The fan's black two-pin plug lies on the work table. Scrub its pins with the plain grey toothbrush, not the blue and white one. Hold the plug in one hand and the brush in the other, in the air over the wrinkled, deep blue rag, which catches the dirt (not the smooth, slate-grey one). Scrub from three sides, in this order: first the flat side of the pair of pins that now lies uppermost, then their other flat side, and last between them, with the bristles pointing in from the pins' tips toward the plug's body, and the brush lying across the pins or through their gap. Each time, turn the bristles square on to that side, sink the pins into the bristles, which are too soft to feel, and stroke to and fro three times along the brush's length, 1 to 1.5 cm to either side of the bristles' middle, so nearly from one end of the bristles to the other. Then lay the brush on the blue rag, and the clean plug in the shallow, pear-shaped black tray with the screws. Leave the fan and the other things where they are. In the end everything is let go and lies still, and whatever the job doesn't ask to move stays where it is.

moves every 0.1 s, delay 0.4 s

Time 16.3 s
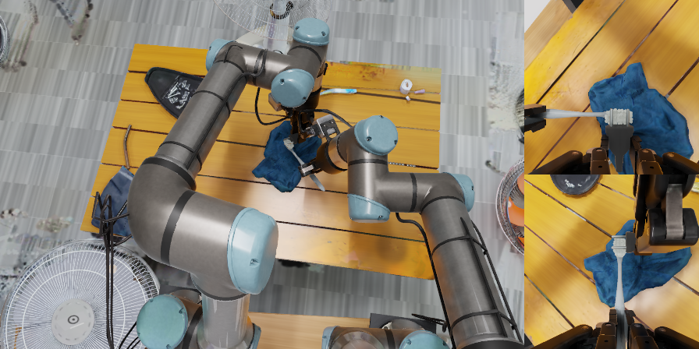C573 R513773331463593507585530544011 L507777355492593464449527581026

hold
R499495502499501500490
R499490503498501500490
R499489503
R499489504
R503490498
R507491492
R507493491
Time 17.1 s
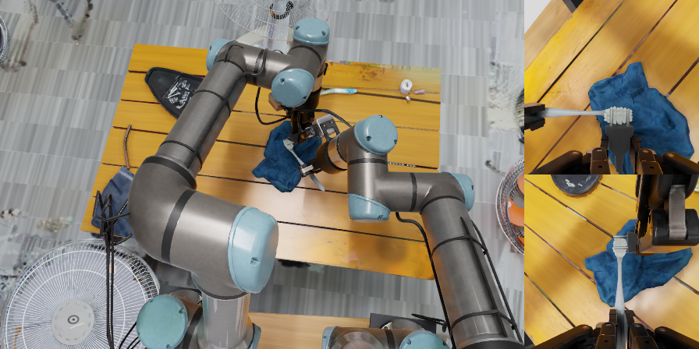C573 R512772331463593506585530544011 L507777355492593463449528581026

R507495492
R498501504
R490506517
R489507520
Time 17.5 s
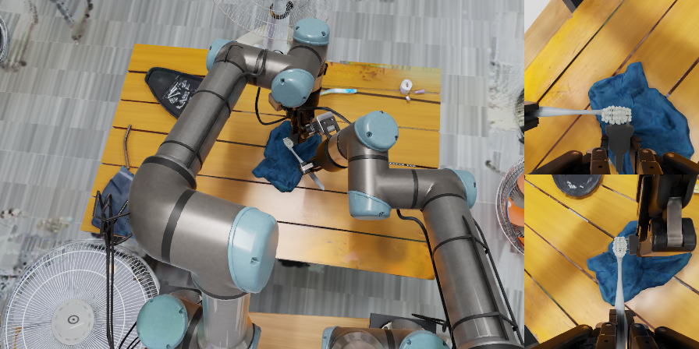C573 R513769331463593506585531543011 L507778355492593463449528581026

R489506519
R493504513
R496502508
R504497495
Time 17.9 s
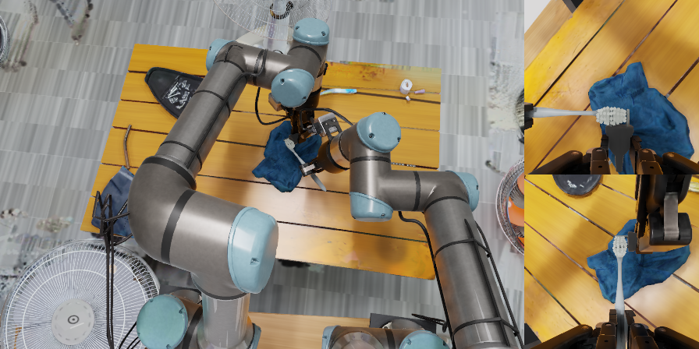C573 R513769331463593505585531543011 L507777355492593464449528581026

R512493483
R513492481
R513494481
R509496487
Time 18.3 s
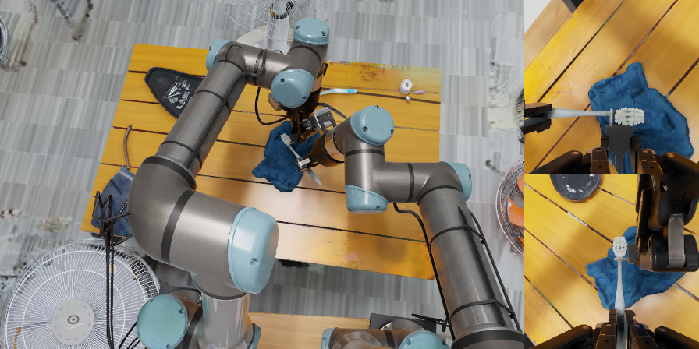C573 R511771334463593506585531543011 L507777355492593464449528581026

R506498492
R497502506
R489507518
R487507520
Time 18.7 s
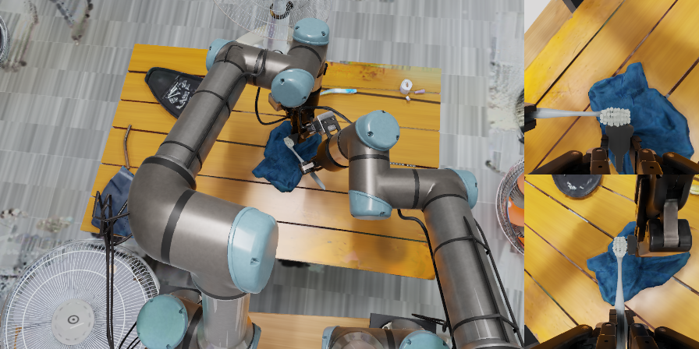C573 R513769331464593506585531543011 L507777355492593463449528581026

R488506519
R491504513
R495503508
R504498495
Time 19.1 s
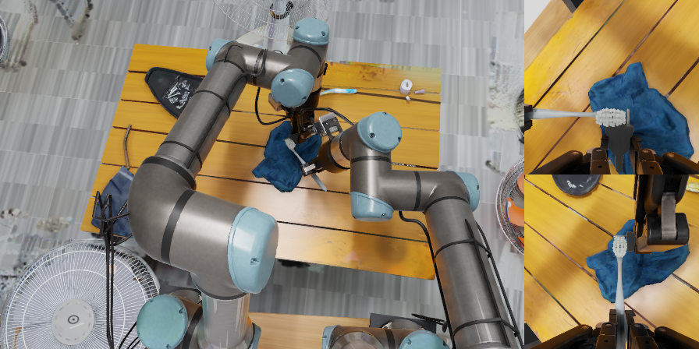C573 R513769331464593506585531543011 L507777355492593463449528581026

R511493483
R513492481
R512494482
R508496488
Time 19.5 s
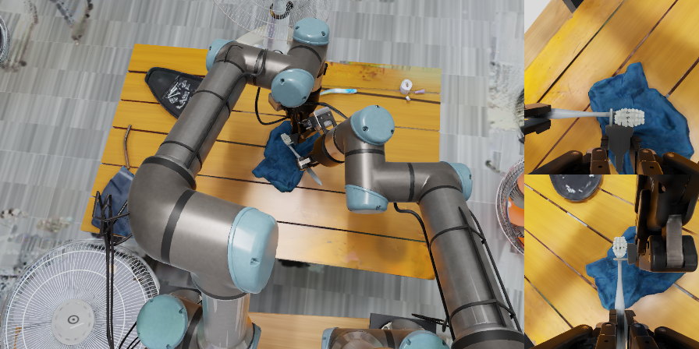C573 R511770334463593506585531543011 L507777355492593463449528581026

R504498493
R495503506
R488507518
R486508520
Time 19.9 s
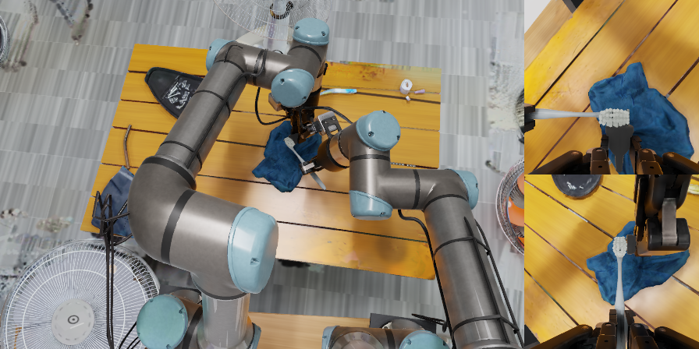C573 R513769331464593506585531543011 L507777355492593463449528581026

R487506520
R491504514
R494502509
R503497495
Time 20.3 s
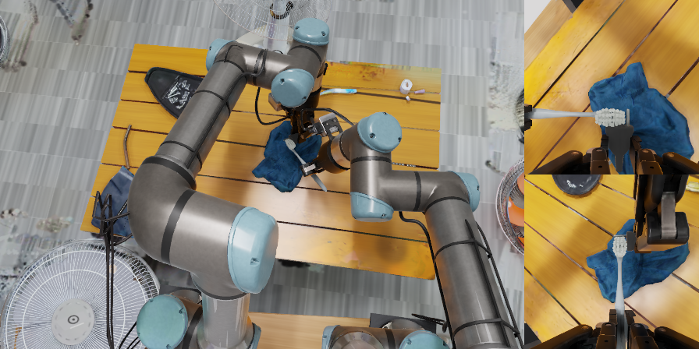C573 R513769331464593506585531543011 L507777355492593463449528581026

R511493483
R513493481
R512494482
R508497488
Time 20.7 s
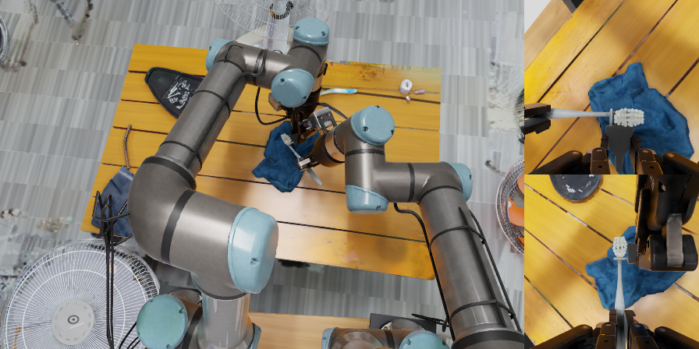C573 R511770334463593506585531543011 L507777355492593464449528581026

R504498493
R502500497
R501500498
hold
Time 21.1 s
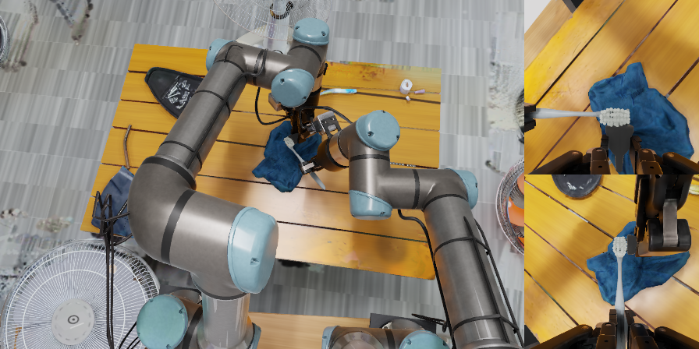C573 R513769331464593506585531543011 L507777355492593464449528581026

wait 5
R498508501 L501500500501500500490
R495516501501500501490 L501500500502500499490
R491523500499503507490 L501497501509498491490
R486527498496506514490 L501494501515496483490
R485522497493509522490 L501489502523494473490
R486516496490511528490 L500486503529492466490
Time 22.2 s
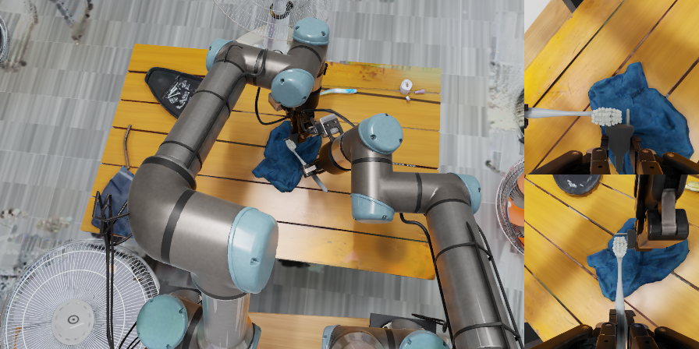C573 R514769329463593506585531543011 L507777355492593464449527581026

R488508497488512532490 L499484502532491461490
R490503498488511535490 L498483502535490458490
R493499499488510534490 L496483500534490459490
R495497501489508533490 L495483499532491462490
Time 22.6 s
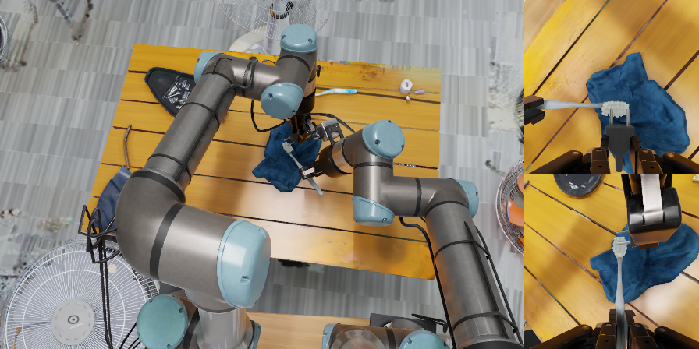C573 R511775329455589505583540539011 L508777356504596474449525583026

R497497502491506527490 L495486498526493469490
R498497502493504521490 L496488497520495476490
R499498502495503514490 L497492498513497485490
R500499501497502508490 L498495498508498491490
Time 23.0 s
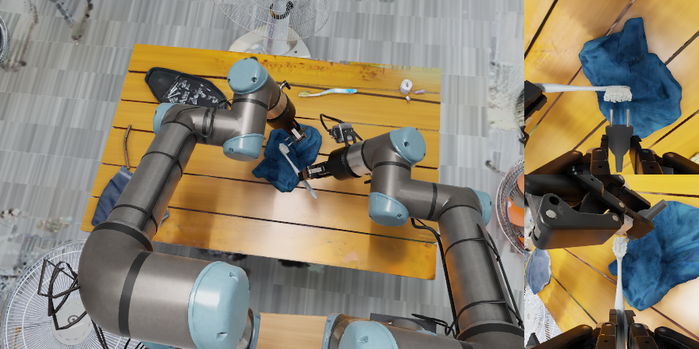C573 R508776328432574502571565527011 L508773357538593502450519584026

R500500501499501504490 L499497499504499496490
hold
hold
hold
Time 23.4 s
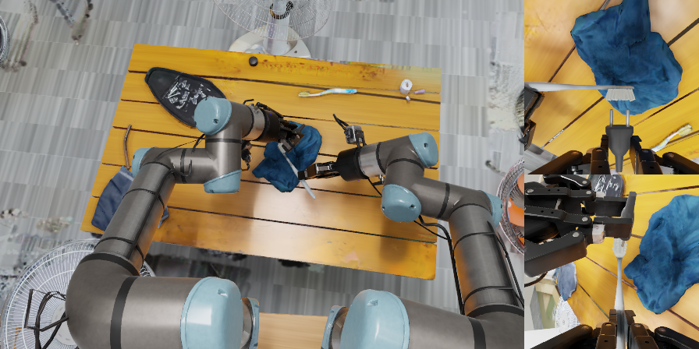C573 R508775328420560500558579519011 L507771356556580520449514585026

hold
hold
hold
hold
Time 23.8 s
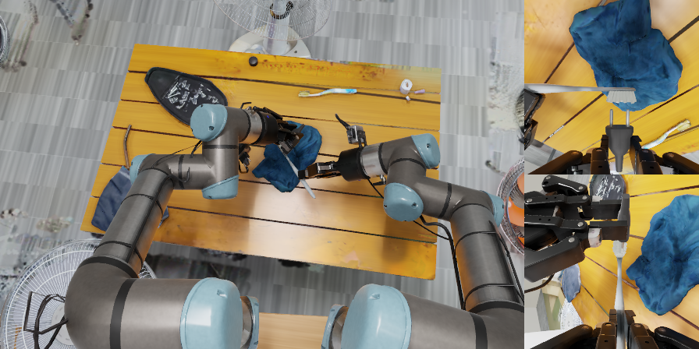C573 R508775329418557501557580518011 L507770356558578523449513585026

R506496503500500501490
R511493506501500502490
R512492507
R511492508
R511493500
R511494493
R509495491
R507497492
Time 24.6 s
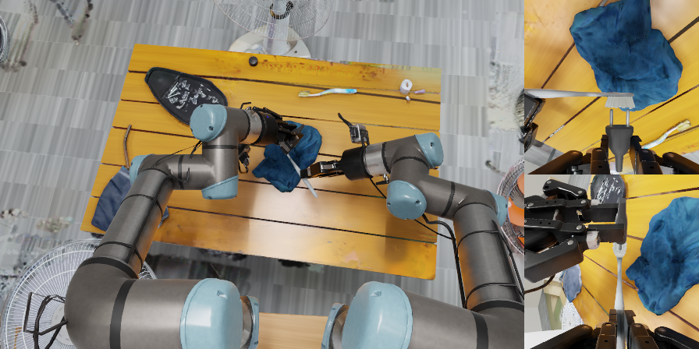C573 R510775329417556501556581519011 L507770356558578523449513585026

R498500505
R490503518
R488503520
R488502520
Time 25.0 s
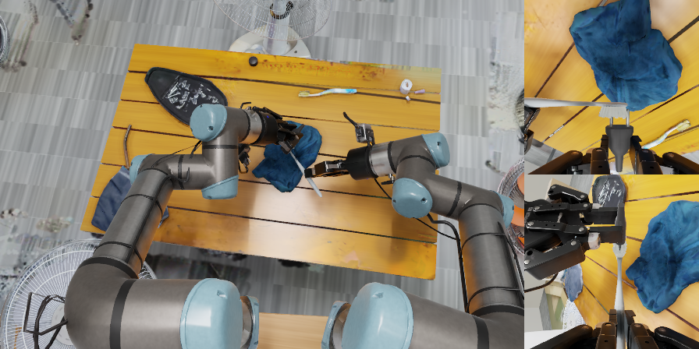C573 R512773329417556501555581519011 L506770356558578523449513585026

R492501513
R495500508
R504498494
R512495481
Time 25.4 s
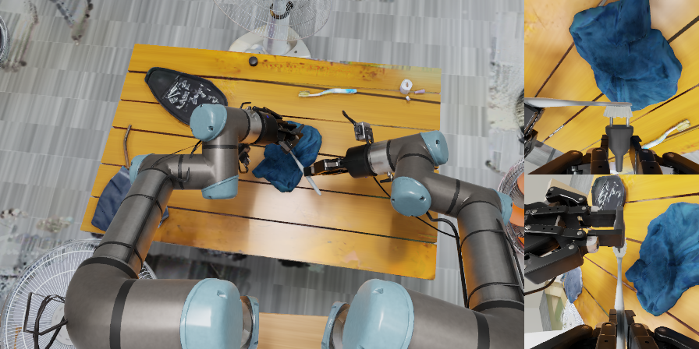C573 R511774331417556501555581519011 L506770356558578523449513585026

R513495480
R512496481
R508497487
R504498492
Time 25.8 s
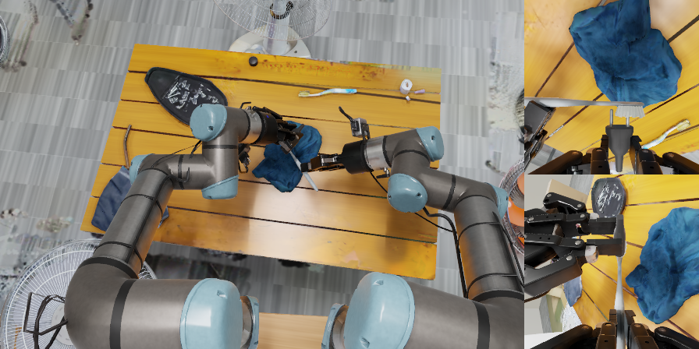C573 R510774333417556501555581519011 L506770356558578523449513585026

R496501507
R488503520
R487503522
R488502520
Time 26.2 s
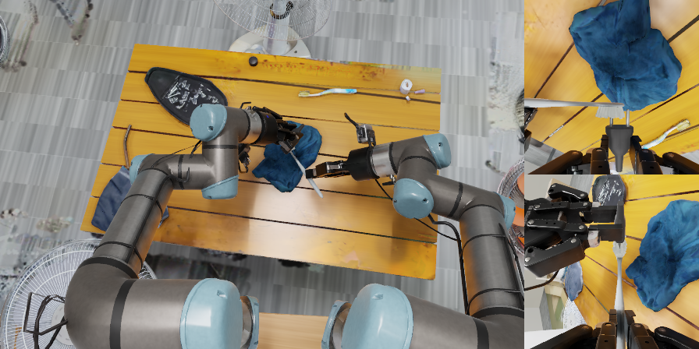C573 R513773328417556501555581519011 L506770356558578523449513585026

R492501514
R495500508
R504498494
R511495481
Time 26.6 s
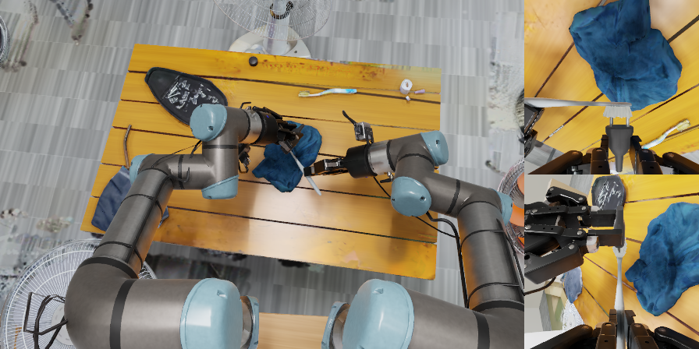C573 R511774331417556501555581519011 L506770356558578523449513585026

R512495479
R512496481
R508497487
R505498492
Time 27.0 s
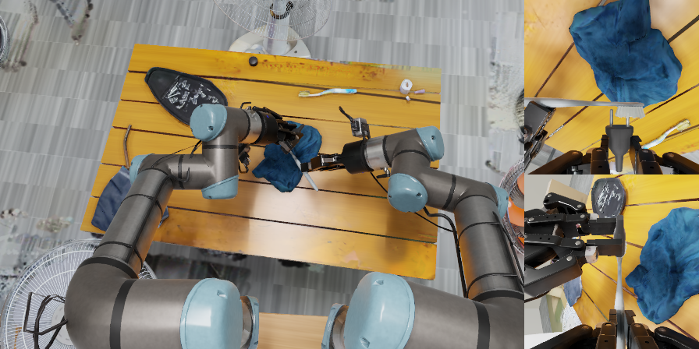C573 R510774333417556501555581519011 L507770356558578523449513585026

R496501507
R488503519
R487503522
R488502520
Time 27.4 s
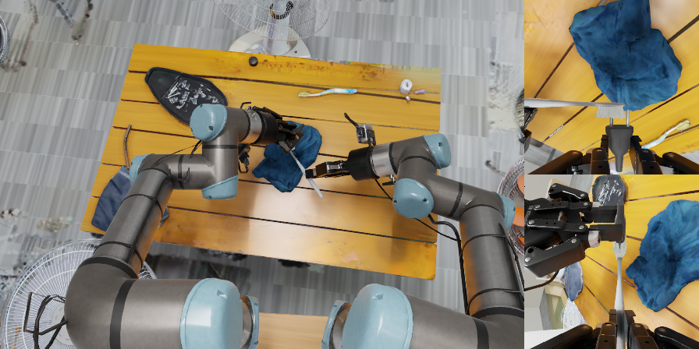C573 R512773328417556501555581519011 L507770356558578523449513585026

R492501514
R495500508
R504498494
R511496481
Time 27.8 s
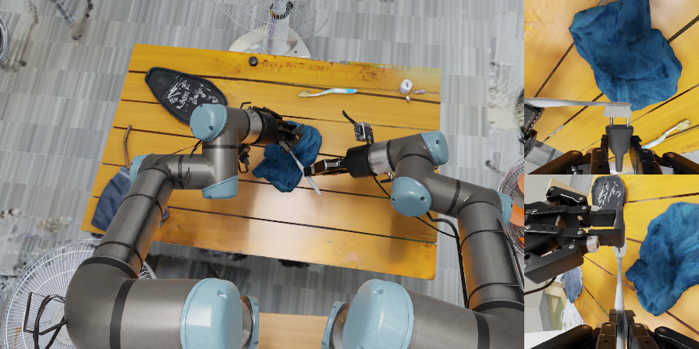C573 R511774331417556501555581519011 L507770356558578523449513585026

R512495479
R511496481
R507497488
R504498494
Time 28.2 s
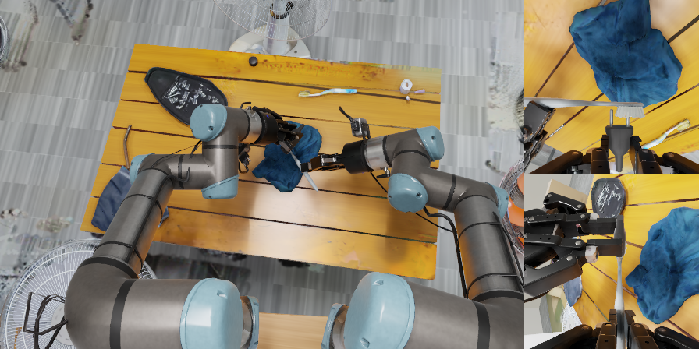C573 R510774333417556501555581519011 L507770356558578523449513585026

R502499497
hold
hold
hold
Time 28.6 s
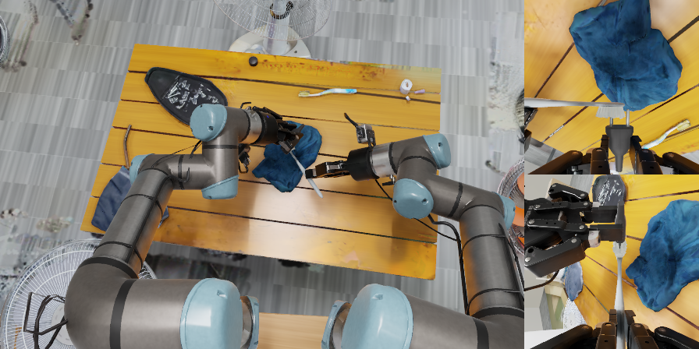C573 R512773328417556501555581519011 L507770356558578523449513585026

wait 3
R497503499501501498490 L501495507
R494506498501502497490 L502489514500501501490
R487514503504506489490 L481487530499503506490
R480520508507511481490 L459486543498506511490
R476526517511517470490 L434493550497509518490
R475528525515523462490 L414499554496511523490
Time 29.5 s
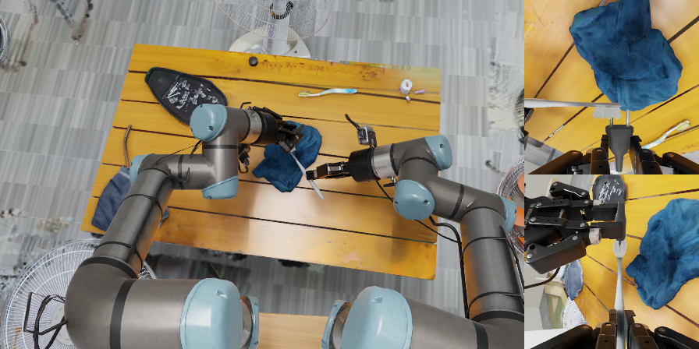C573 R513773328417556501555581519011 L507770356558578523449513585026

R476529531518527456490 L401508552495513527490
R477528537521530452490 L394514549494515531490
R479528539522531452490 L391523546494516532490
R481526540523531453490 L390529543494517533490
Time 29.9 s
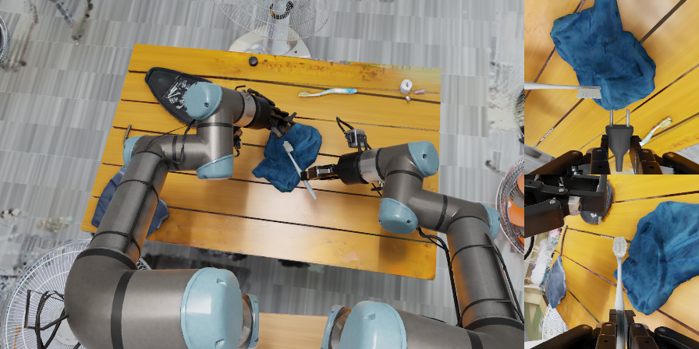C573 R509778329427568509568571518011 L499767365552583519451511587026

R483523537521526461490 L394541539494516531490
R485523532518522467490 L398550537494515530490
R488522524513515478490 L416559530495512525490
R490522518508509486490 L432566524496510520490
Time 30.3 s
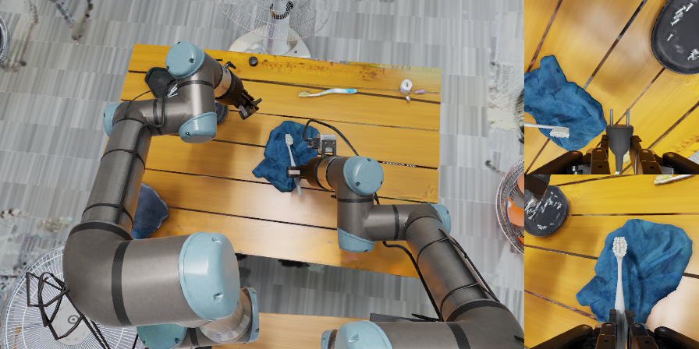C573 R504787336463587532593536508011 L475771377532594511460504592026

R493518511505505492490 L453565517497507514490
R495514507502503496490 L470561511498504508490
R497509504 L482549506499502505490
R498505502 L490538502
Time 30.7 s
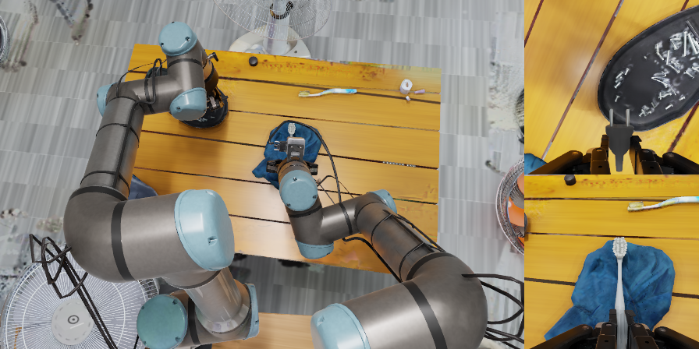C573 R501793344497587549599507493011 L451782386509600503471500596026

R498503502500500500520 L495525501
R498502501500500500520 L497515500
R498501501500500500520 L498508500500500500520
R499501500500500500520 L498504500500500500520
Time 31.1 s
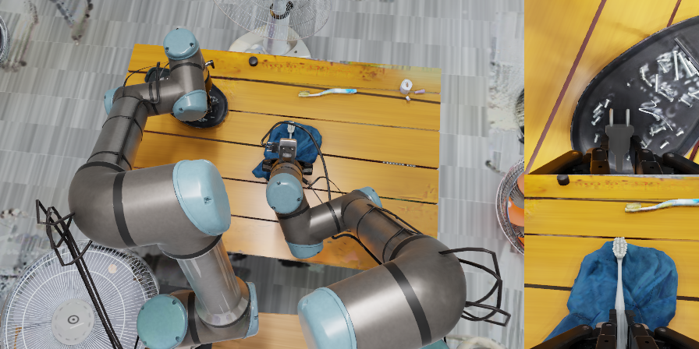C573 R500797346503586551599502490011 L443797389500600501476499597026

R499500500500500500511 L499502500500500500520
L499501500500500500520
L499501500500500500514
hold
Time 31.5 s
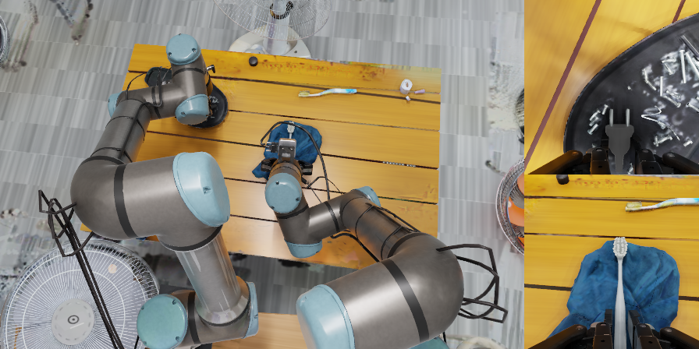C573 R500797346503586551599502489026 L442801389500600501476499597026

hold
hold
R501491500 L500491500
R501482500 L500482500
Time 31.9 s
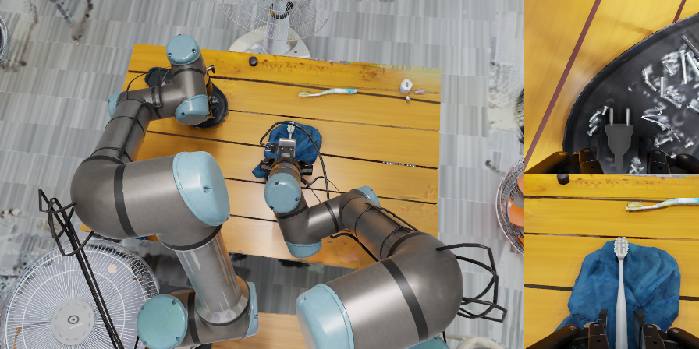C573 R499797346503586551599502489031 L442802389500600501476499597045

R501464500 L500463500
R500448501 L500446502
R500443501 L500440502
R500443500 L500440502
R501454500 L500451501
R501465500 L500462501
R501477500 L500475501
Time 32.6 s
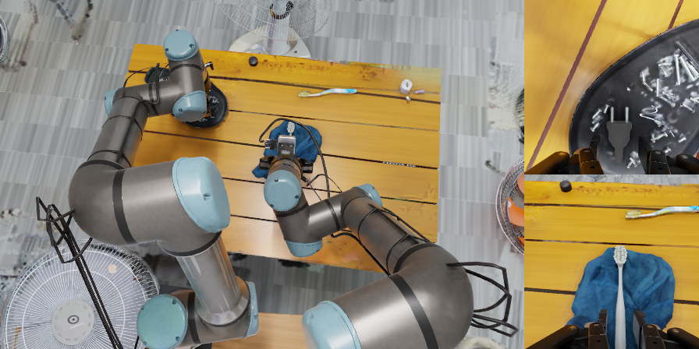C573 R500790346503586551599502489031 L441795389500600500476500597045

R500486500 L500484501
R500493500 L500490501
R500496501 L500493501
R500498501 L500496501
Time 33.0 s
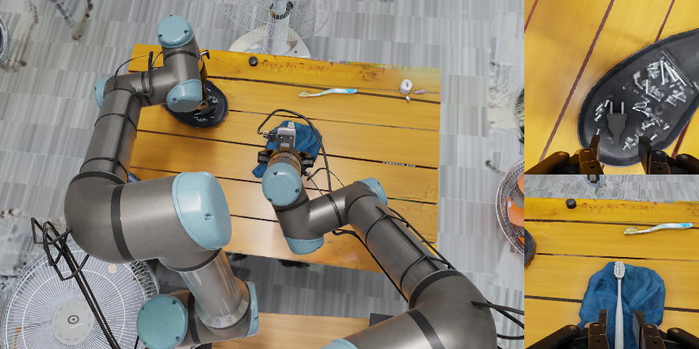C573 R500779346503586551599502489031 L441784389500600500476500597045

L500498501
hold
hold
hold
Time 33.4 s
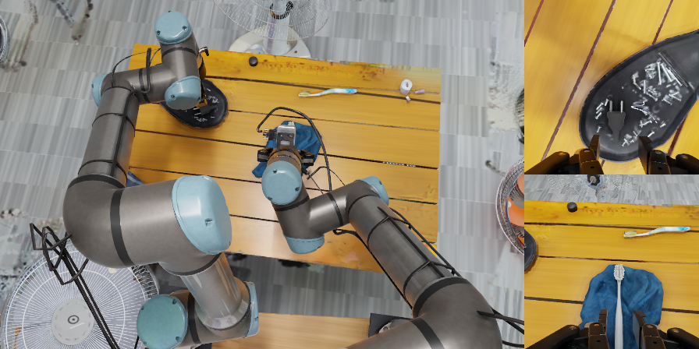C573 R500776346503586551599502489031 L441781389500600501476499597045

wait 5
L501502499
L501501499
hold
hold
hold
hold
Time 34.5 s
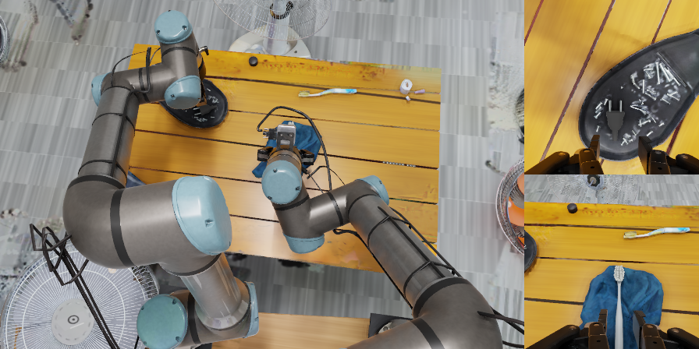C573 R500776347503586551599502489031 L441780389500600501476499597045

done
